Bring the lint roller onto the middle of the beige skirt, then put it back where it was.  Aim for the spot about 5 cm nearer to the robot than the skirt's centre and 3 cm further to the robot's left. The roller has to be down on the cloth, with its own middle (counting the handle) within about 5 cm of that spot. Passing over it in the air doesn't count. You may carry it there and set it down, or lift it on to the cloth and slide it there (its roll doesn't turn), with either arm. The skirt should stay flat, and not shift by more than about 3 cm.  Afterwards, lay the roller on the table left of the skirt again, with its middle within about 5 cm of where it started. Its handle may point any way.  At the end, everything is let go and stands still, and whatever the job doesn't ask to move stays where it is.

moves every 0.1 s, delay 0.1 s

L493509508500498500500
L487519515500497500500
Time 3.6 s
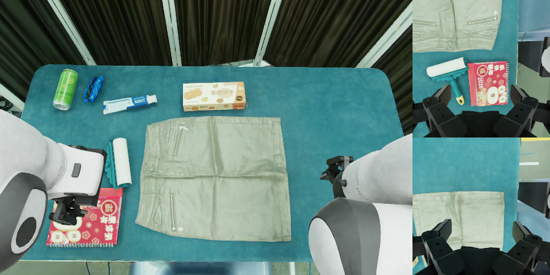C569 R566644271501600501494501400085e558561151 L439645275499600500495500400085e435561157

L480529523500495500500
L474539527499494500500
L471544528498493501500
L477535521497496501500
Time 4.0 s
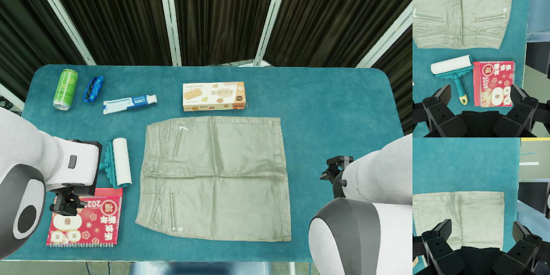C569 R566644271501600501494501400085e558561151 L434652281500600502501502400085e435558163

L477535521497496502500
L477533523498496502500
L473534527499495502500
L477527522499496502500
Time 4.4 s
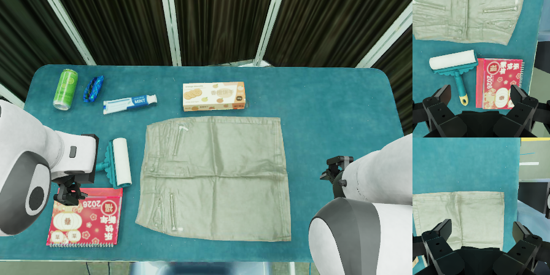C569 R566644271501600501494501400085e558561151 L429661287501600501506501400085e435555174

L476530523498496502500
L476533525498496502500
L474537528498495502500
L478531522498497502500
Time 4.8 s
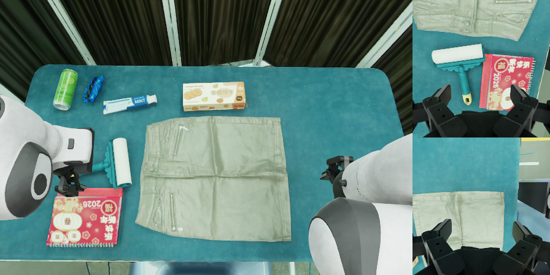C569 R566644271501600501494501400085e558561151 L423669293501600502511501401085e434553185

L478535522498496501500
L479537522498496501500
L477541524499495501500
L482534519499496501500
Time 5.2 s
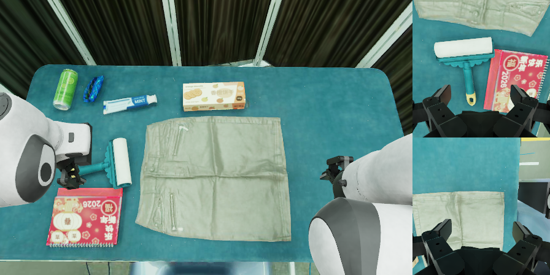C569 R566644271501600501494501400085e558561151 L418678298501600501515501401085e433553197

L484537518499496501500
L486536516499495500500
L488536516499495500500
L489533514499495500500
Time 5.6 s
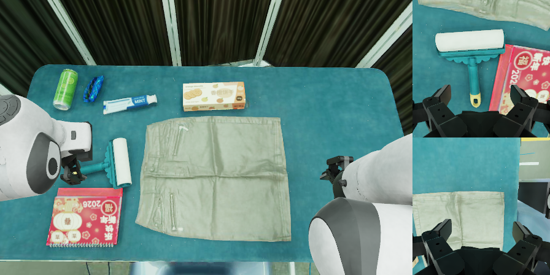C569 R566644271501600501494501400085e558561151 L414686301500600501517501401085e432554207

L492527512499495499500
L494524510499496499500
L496520508500496499500
L496518507500497499500
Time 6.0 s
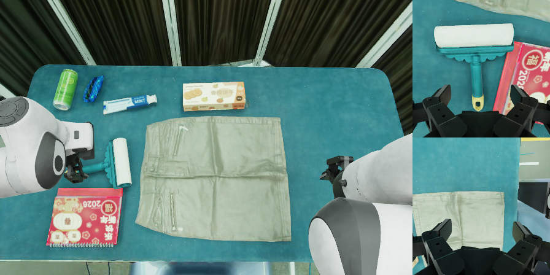C569 R566644271501600501494501400085e558561151 L412693304499600500520500402085e431556215

L497517506500497499500
L497516506500497499500
L497516506500497499500
L497516506500497499500
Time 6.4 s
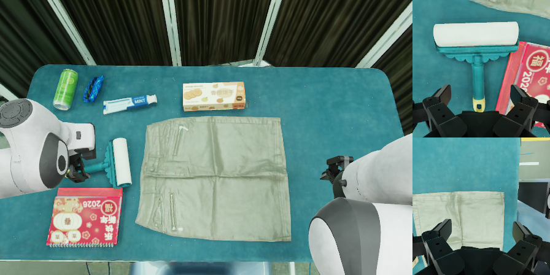C569 R566644271501600501494501400085e558561151 L412696304499600500520500402085e431557218

L497515505500497499500
L497512504
L498510504
L498507504
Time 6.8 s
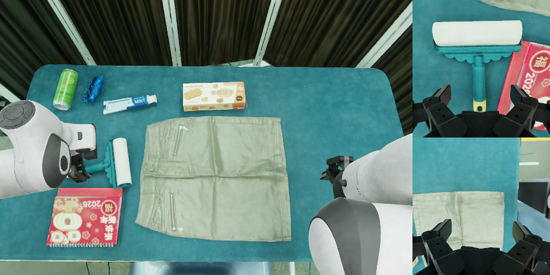C569 R566644271501600501494501400085e558561151 L411698305499600500521500402085e431558220

L498506504
L498506503
L498506503
L499507503
L499507503
L499507503
L499507503
L499507503
L499506502
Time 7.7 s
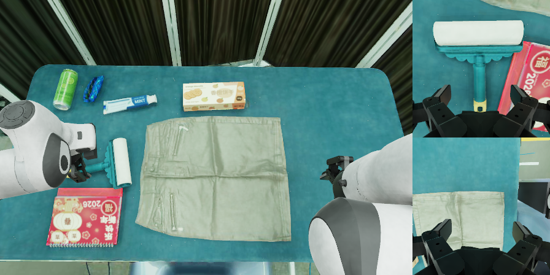C569 R566644271501600501494501400085e558561151 L411699305500600500522500403085e430558221

L499505502
L499502501
hold
hold
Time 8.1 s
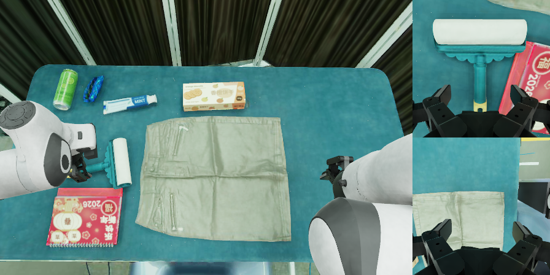C569 R566644271501600501494501400085e558561151 L411700306500600500523500403085e430559223

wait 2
L501511500500500500493
L501522500500501500493
L501535500500501500485
L502544499499501500492
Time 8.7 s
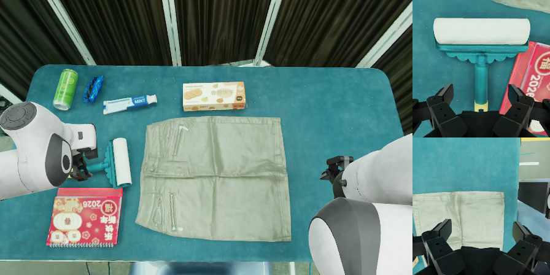C569 R566644271501600501494501400085e558561151 L411702306500600500524500403078e430560225

L501544499499501499487
L501540500499501499495
L500530502500502500494
L500522503
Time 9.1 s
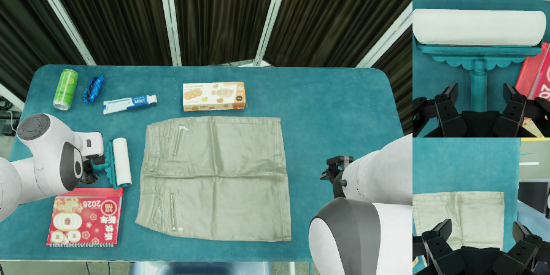C569 R566644271501600501494501400085e558561151 L411716305500600499524499403065e429565235

L500514504
L501509503
L501504503500501499460
L501501502500501499460
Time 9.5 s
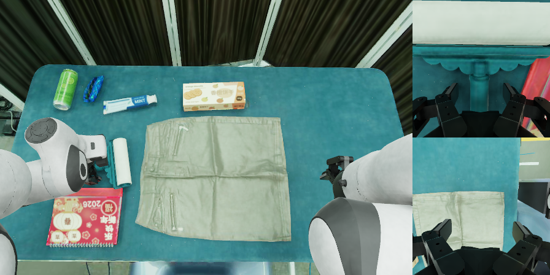C569 R566644271501600501494501400085e558561151 L411720305500600500524500403064e428567238

L501500502500502499460
L501500501500502500460
L502499496500502500467
L502499496500502500474
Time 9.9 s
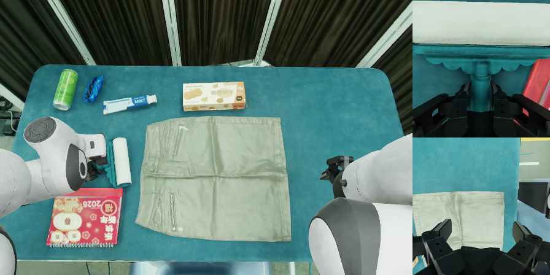C569 R566644271501600501494501400085e558561151 L411719306500600500525500403026e428567238

L502499496500502500474
L502499496500502500474
L502499496
L502499496
L502499496
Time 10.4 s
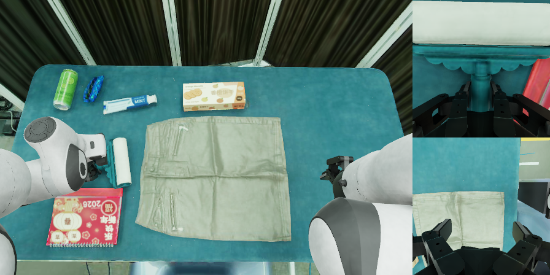C569 R566644271501600501494501400085e558561151 L411719306500600500524500403026e428567238

L502499496
L502489496
L503478496
L508466495
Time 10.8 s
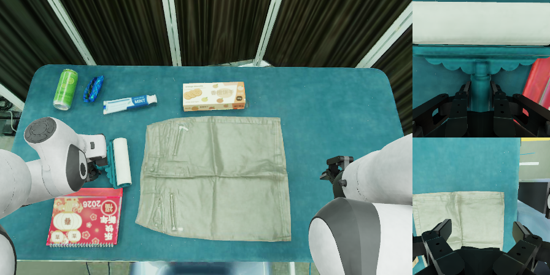C569 R566644271501600501494501400085e558561151 L411719306500600500523500403026e429566237

L512456496
L511461496
L508470496
L504482496
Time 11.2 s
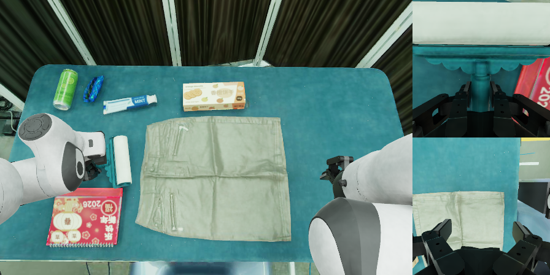C569 R566644271501600501494501400085e558561151 L413712306501600501522501402026e430563232

L501490496
L500494497498498501490
L500494499498498501490
L499493500
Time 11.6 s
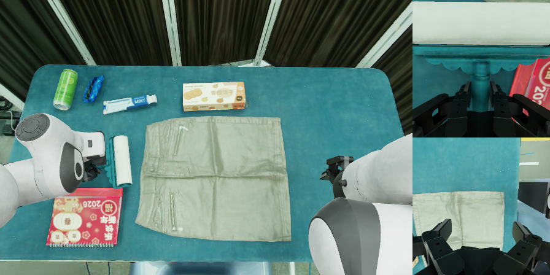C569 R566644271501600501494501400085e558561151 L414710305501600501521501402026e430562229

L499493501
L499493501
L499493501
L499493501
L499493501
L499493501
L499493503
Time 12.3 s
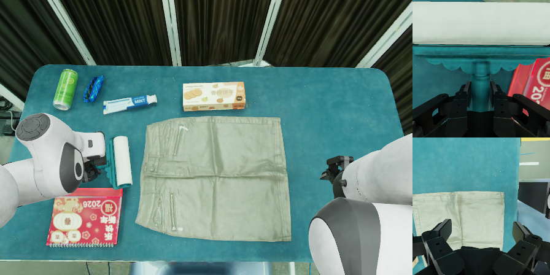C569 R566644271501600501494501400085e558561151 L414709304501600500523500403026e430561229

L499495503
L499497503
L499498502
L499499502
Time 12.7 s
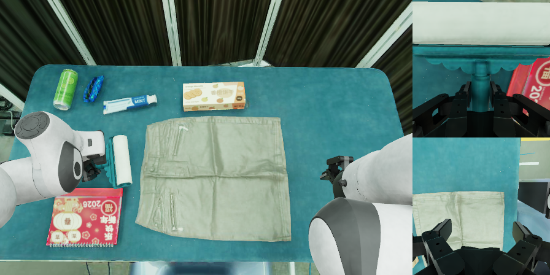C569 R566644271501600501494501400085e558561151 L414708304501600500523500403026e430561228

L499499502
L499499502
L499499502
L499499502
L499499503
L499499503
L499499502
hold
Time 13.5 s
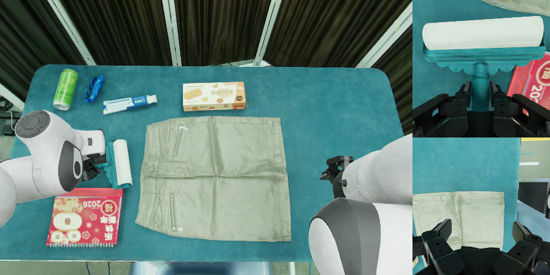C569 R566644271501600501494501400085e558561151 L414708305501600500523500403026e430561228

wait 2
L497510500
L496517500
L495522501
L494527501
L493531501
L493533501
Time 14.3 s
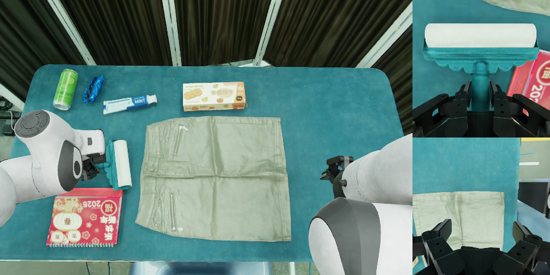C569 R566644271501600501494501400085e558561151 L414708305500600500523500403026e430561229

L494532501500500500524
L495529501500501500524
L497526502500501500524
L498523503500501500517
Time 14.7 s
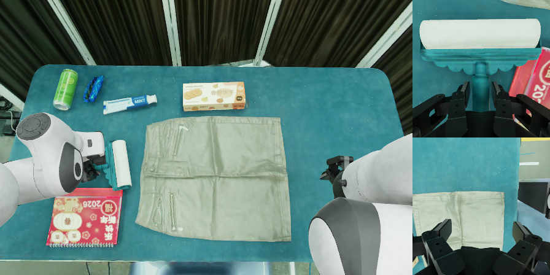C569 R566644271501600501494501400085e558561151 L413712304500600499524499403045e430562231

L498518505501501499505
L498513506
L498511506
L498510505
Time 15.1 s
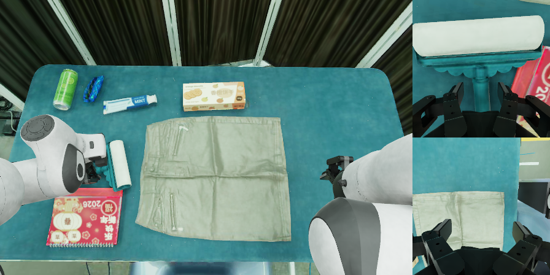C569 R566644271501600501494501400085e558561151 L413714304500600499524499403050e430564233

L499510505
L499510504
L499510504
L499510504
L498513504
L497516504
L497519503
L497520503
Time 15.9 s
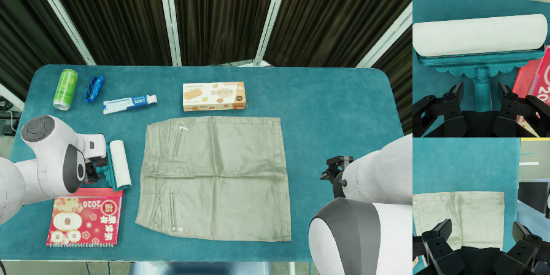C569 R566644271501600501494501400085e558561151 L412715304499600499523499403050e430564234

L497518503
L498514504
L499511504
L500508504
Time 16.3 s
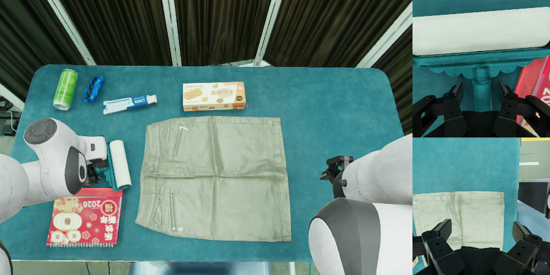C569 R566644271501600501494501400085e558561151 L412718304499600499523499403050e429566236

L500507504
L500507504
L500507503
L500507503
L499507502
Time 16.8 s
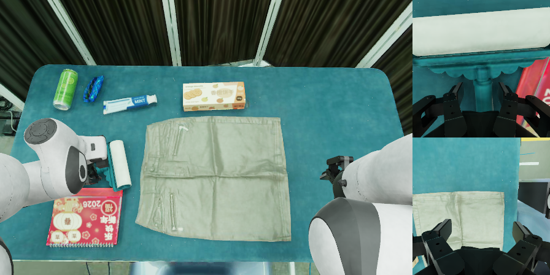C569 R566644271501600501494501400085e558561151 L412718304500600499523500403050e429566236

L499506502
L500505503
L500505503
L500505503
L500505502
L500505502
L500505502
L500505502
L500505502
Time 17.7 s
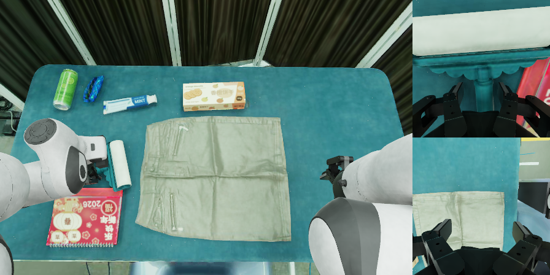C569 R566644271501600501494501400085e558561151 L412719304500600500523500403050e429566237

L500505501
L500504501
hold
hold
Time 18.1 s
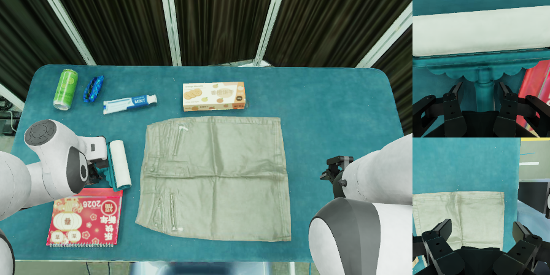C569 R566644271501600501494501400085e558561151 L412720304501600500523500403050e428567238

hold
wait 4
L497499495500496500500
L495499492500492500500
L496499492500492501460
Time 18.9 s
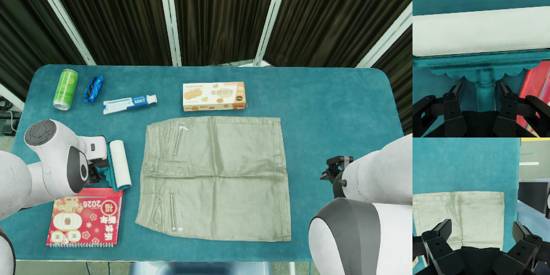C569 R566644271501600501494501400085e558561151 L411720305501600500525500403050e428567238

L497499492499494501460
L499499492499496501460
L500500500500500500466
L500500500500500500474
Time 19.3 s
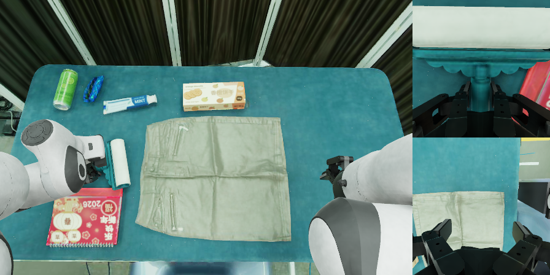C569 R566644271501600501494501400085e558561151 L411719305501600501527500404026e428567238

L500500500500500500474
L500500500500500500474
L500490500
L500481500
L505469499
L510458497
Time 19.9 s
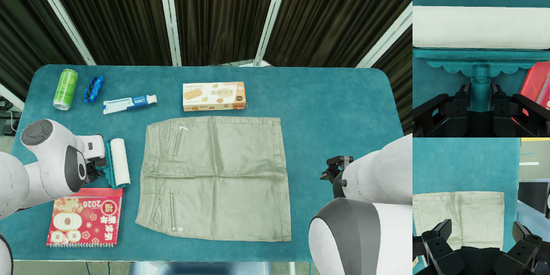C569 R566644271501600501494501400085e558561151 L410718306501600501527501404026e428566236

L510462495
L509470493
L507480490
L505489488
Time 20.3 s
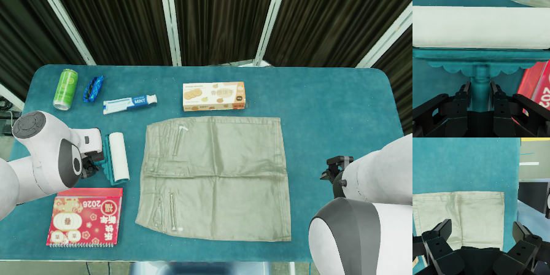C569 R566644271501600501494501400085e558561151 L412710308502600503527502404026e429563232

L504493487
L504493488
L504492489
L504492489
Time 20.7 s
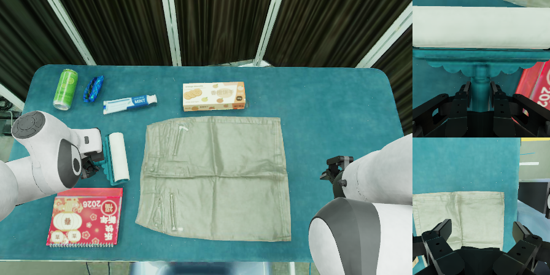C569 R566644271501600501494501400085e558561151 L412711307503600502527501404026e429563231

L503492490
L501492491
L500492491
L500492492
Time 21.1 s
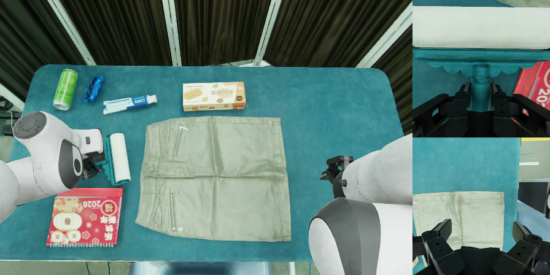C569 R566644271501600501494501400085e558561151 L413710306502600501527501404026e429563231

L501493493
L501494494
L501495495
L501495495
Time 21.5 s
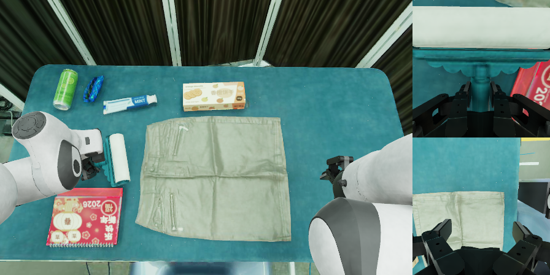C569 R566644271501600501494501400085e558561151 L413710306502600501527501404026e430562230

L500495495
L500495495
L500495495
L500495495
L501496495
L501496496
L501497497
L500498498
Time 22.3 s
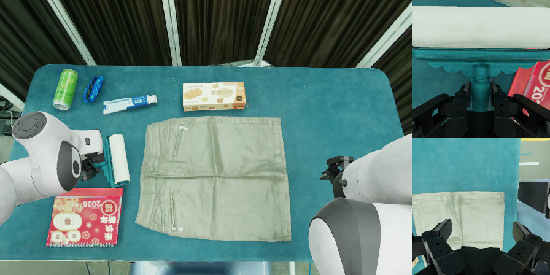C569 R566644271501600501494501400085e558561151 L413709305502600501527500404026e430562229

hold
hold
hold
hold
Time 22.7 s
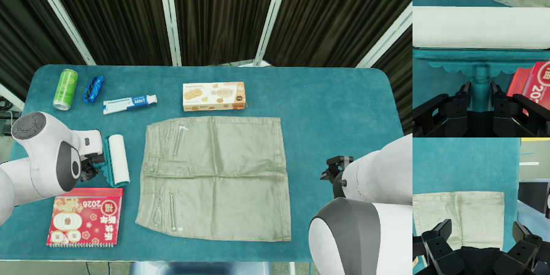C569 R566644271501600501494501400085e558561151 L413709304501600501527500404026e430561228

hold
L514495498
L527490496
L540488494
L548488493
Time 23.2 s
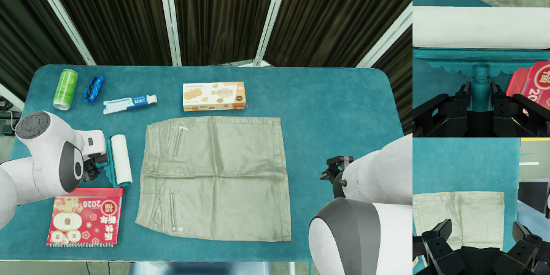C569 R566644271501600501494501400085e558561151 L418707304501600500528500404026e432560227

L550490492
L537494493
L535497493
L536499493
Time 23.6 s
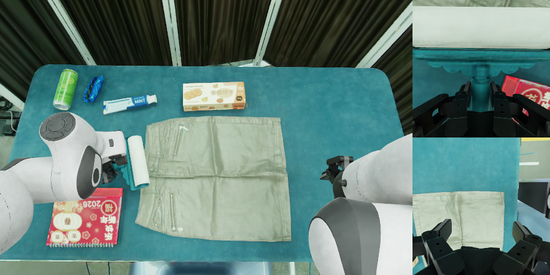C569 R566644271501600501494501400085e558561151 L432705302501600500527500404026e435558223

L541499494
L535499496
L537499496
L539499496
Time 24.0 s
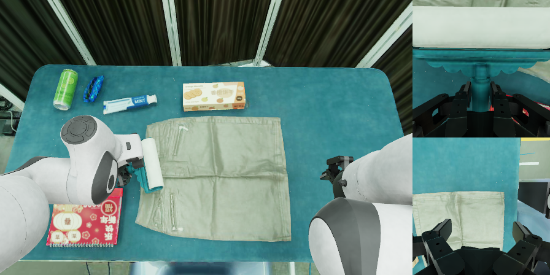C569 R566644271501600501494501400085e558561151 L443705300501600500527500404026e438558221

L543499495
L535500496
L537500496
L539500496
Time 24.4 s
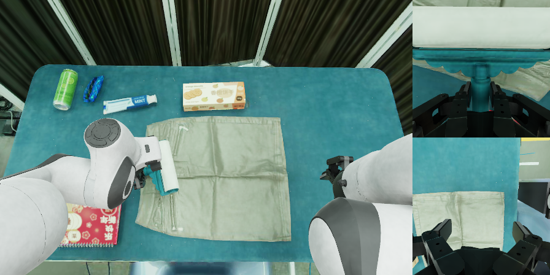C569 R566644271501600501494501400085e558561151 L453704298501600500527499404026e440558221

L544500495
L536500497
L538500498
L540500499
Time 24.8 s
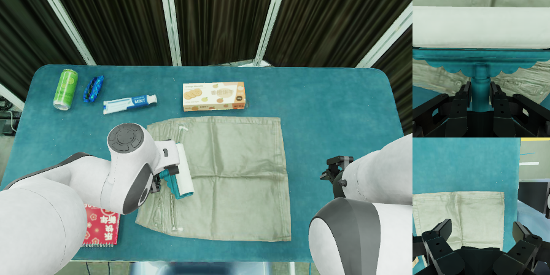C569 R566644271501600501494501400085e558561151 L466704295501600500527500404026e443558220

L545500500
L538500502
L541502503
L543504503
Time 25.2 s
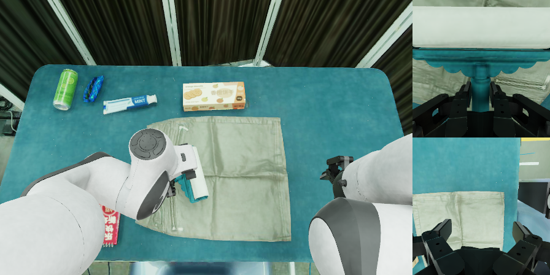C569 R566644271501600501494501400085e558561151 L477704293501600501527501404026e446558219

L548506502
L540508504
L542514504
L543520504
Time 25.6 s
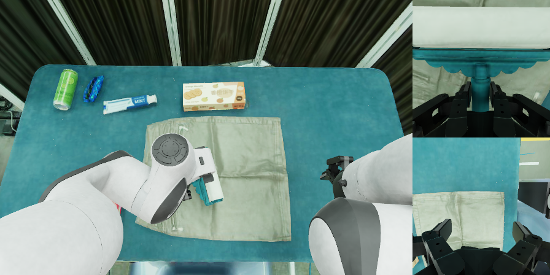C569 R566644271501600501494501400085e558561151 L488703291501600502527502404026e449559220

L541522504
L538528505
L533531507
L527532508
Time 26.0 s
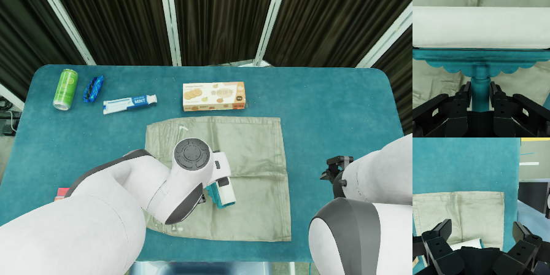C569 R566644271501600501494501400085e558561151 L496706289500600501527501404026e452560223

L521531510
L516529511
L513525511
L511522512
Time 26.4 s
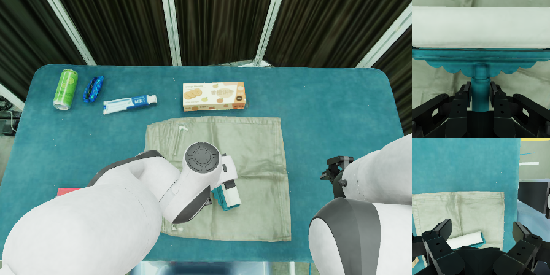C569 R566644271501600501494501400085e558561151 L500713289499600500527500404026e455564228

L510519511
L510518511
L510517511
L510517510
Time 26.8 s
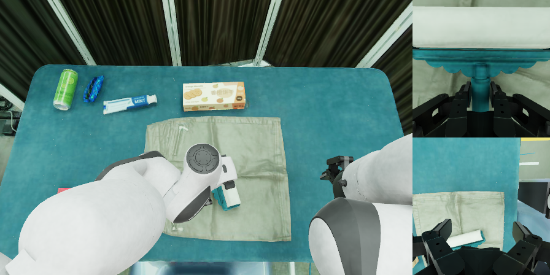C569 R566644271501600501494501400085e558561151 L500716289499600500527500404026e457565231

L509518510
L509516510
L509514510
L509512510
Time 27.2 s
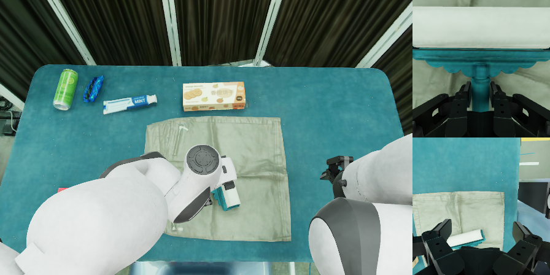C569 R566644271501600501494501400085e558561151 L500717289499600500527500404026e457566232

L510511510
L508510509
L506508506
L504506504
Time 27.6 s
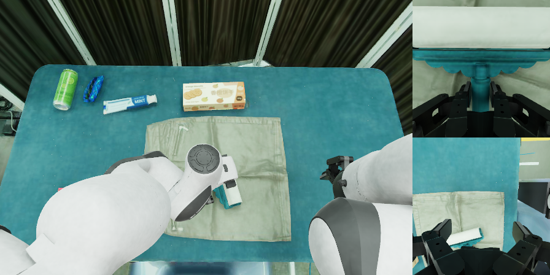C569 R566644271501600501494501400085e558561151 L501719291501600500527500404026e458567233

L504506504
L504506504
L503506504
L503506503
L503506503
L503506503
L503506503
L503506503
L503506503
L500492504
L497478504
L479465507
L460453508
L446455506
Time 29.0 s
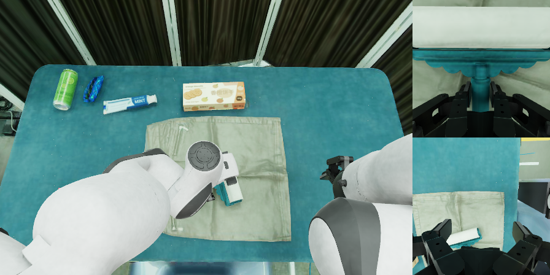C569 R566644271501600501494501400085e558561151 L501716294501600502527501404026e457567232

L439462502
L439472496498501499490
L455483489497502499490
L458489488497502499490
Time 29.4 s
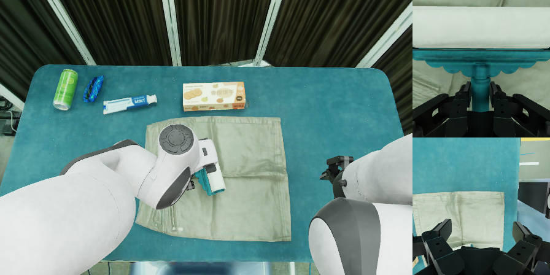C569 R566644271501600501494501400085e558561151 L484707300500600503527503404026e449562227

L458491490497502499490
L453491493497501499490
L461491492
L459490493
